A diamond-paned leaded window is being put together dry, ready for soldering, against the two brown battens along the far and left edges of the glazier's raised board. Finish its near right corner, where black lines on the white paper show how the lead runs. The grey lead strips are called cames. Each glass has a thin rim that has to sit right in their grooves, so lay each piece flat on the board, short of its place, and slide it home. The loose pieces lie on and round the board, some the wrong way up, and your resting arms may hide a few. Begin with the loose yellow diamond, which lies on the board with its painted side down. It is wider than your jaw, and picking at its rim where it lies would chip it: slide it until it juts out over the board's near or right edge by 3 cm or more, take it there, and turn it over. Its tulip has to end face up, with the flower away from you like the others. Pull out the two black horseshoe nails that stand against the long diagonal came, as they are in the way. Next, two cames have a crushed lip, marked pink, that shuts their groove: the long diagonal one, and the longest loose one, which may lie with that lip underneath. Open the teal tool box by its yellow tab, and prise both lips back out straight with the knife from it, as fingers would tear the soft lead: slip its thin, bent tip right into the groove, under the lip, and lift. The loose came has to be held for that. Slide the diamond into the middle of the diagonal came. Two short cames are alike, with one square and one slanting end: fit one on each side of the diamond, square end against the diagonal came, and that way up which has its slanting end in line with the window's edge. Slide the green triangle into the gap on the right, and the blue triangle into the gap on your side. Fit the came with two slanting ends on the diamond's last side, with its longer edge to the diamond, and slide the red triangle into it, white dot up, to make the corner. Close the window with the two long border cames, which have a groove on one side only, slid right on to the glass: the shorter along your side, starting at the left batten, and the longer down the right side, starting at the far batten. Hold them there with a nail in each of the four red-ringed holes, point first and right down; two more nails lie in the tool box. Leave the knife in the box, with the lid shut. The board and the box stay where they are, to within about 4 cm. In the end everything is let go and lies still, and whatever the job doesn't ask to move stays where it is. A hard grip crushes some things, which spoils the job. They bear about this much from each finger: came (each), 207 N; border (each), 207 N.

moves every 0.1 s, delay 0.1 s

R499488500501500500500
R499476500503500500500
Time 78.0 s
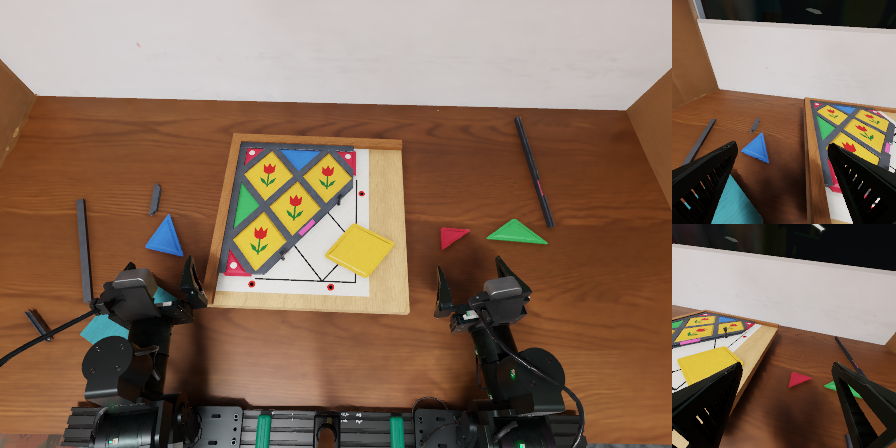C565 R557642298484505599598486516091 L433643301489513599599494512091

R491474501496498505500
R485474502491496510500
R479483503483496515493
R478490504478497519493
R476491505475499520493
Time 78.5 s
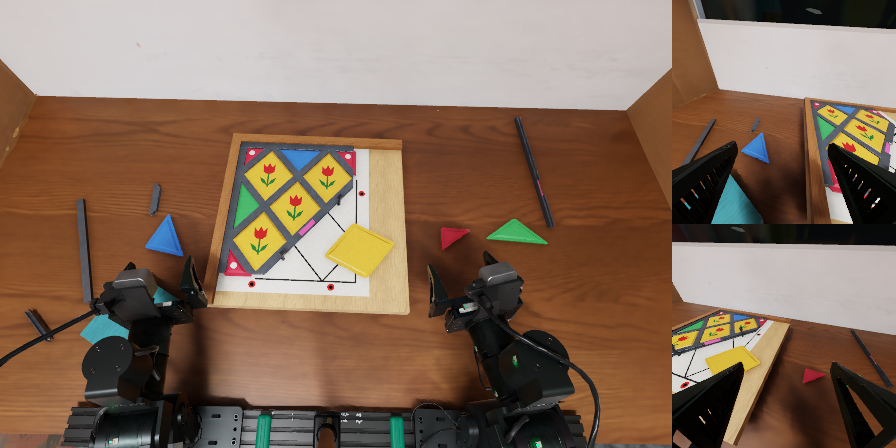C565 R550639298476520595597497526086 L433643301489513599599494512091

R476490506475501521500
R474490506474503520494
R473490506473505519495
R472490507472507517494
R471490508472508516500
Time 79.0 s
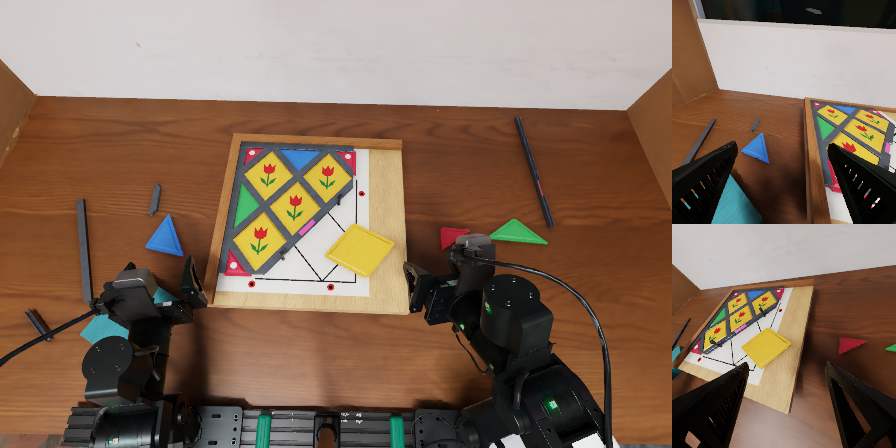C565 R538640298466553578594527523077 L433643301489513599599494512091

R470491508472510513494
R468491508471510512495
R466491508471511510495
R464491508471512508500
R462492506472513505500
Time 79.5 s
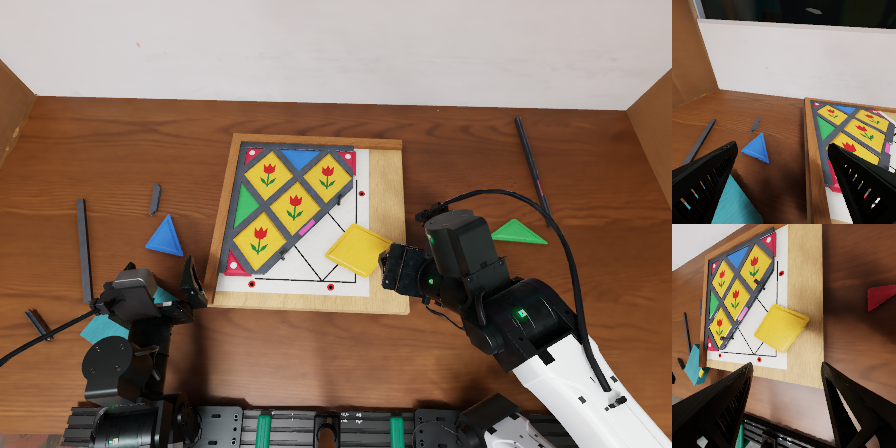C565 R527642298468582548592538496068 L433643301489513599599494512091

R461492507473515503500
R461502507474516500500
R461513508474516497500
R463531506475516494500
R463545506476517492500
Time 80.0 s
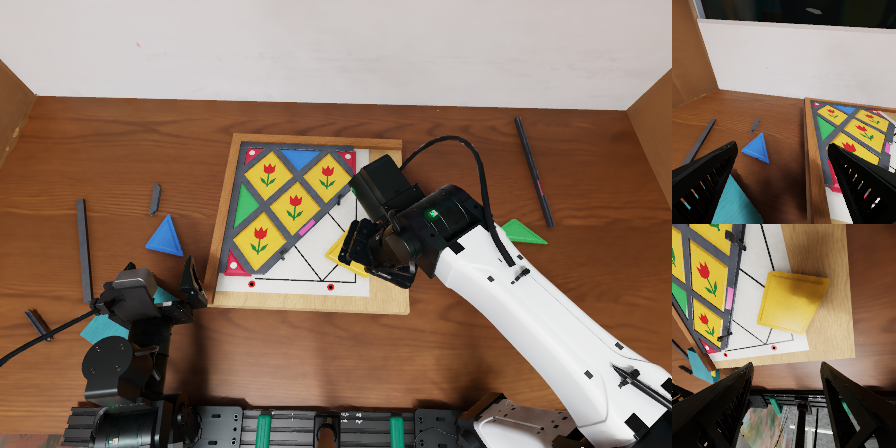C565 R513645299479597514592524468067 L433643301489513599599494512091

R475532504485513494500
R485514503493509498500
R492496505500505502500
R493493506502503502500
R494494504
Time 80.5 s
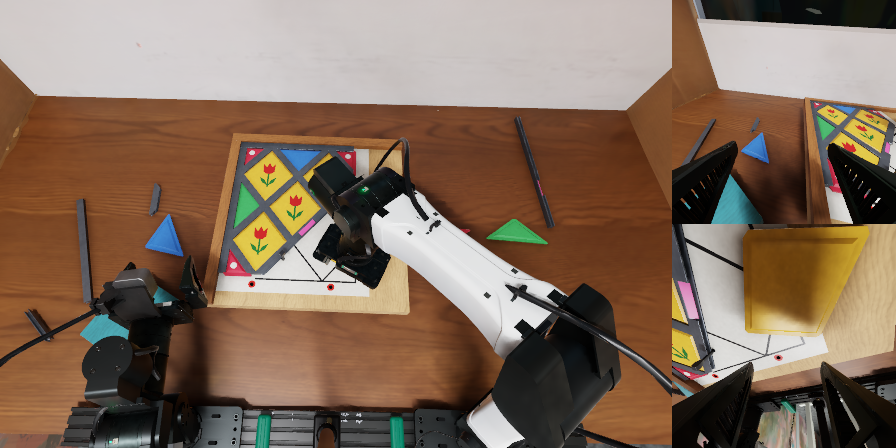C565 R507656300487599499588511454067 L433643301489513599599494512091

R495495504
R495497503
R497499501
hold
hold
